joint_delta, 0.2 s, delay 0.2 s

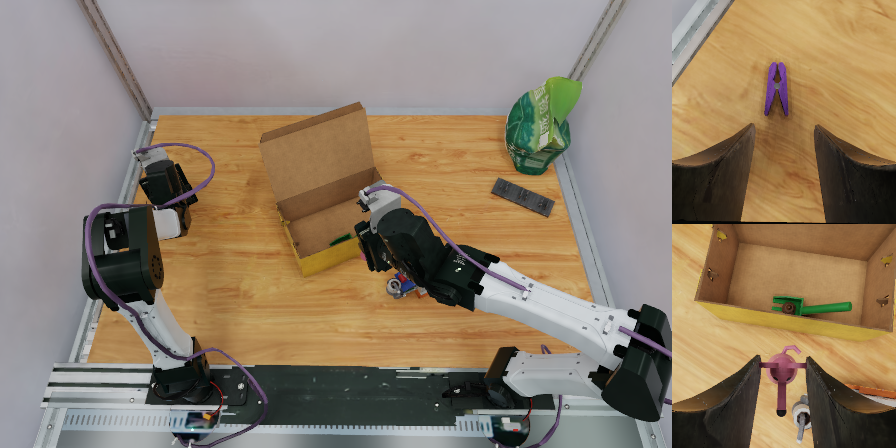R joints 56 68 54 -20 19 12, 239 -40 196, 71 47 -53, 55 -83 0, 37. L joints 11 106 49 26 -15 -10, 449 435 42, 76 41 -50, 49 -87 2, 45. Camera -162 10 956, 50 2 -87, 1 -100 -1

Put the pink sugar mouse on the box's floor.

R624614458612629583463 L500500500500500500501
